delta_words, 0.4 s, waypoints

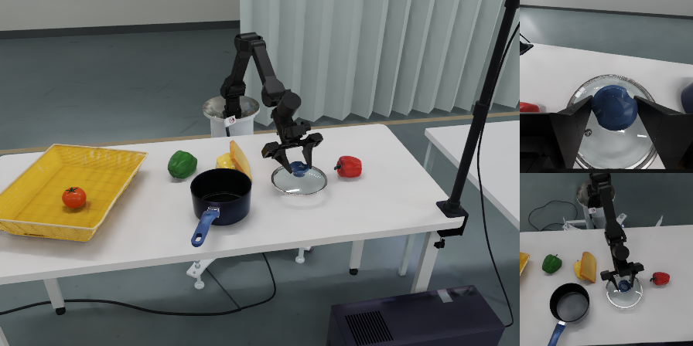R 126 759 1176, 31 61 -72, -92 0 -39, 59. Camera 840, 0 55 83, 100 -1 0

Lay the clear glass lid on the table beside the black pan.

R down 32 tipaway 0 close 5
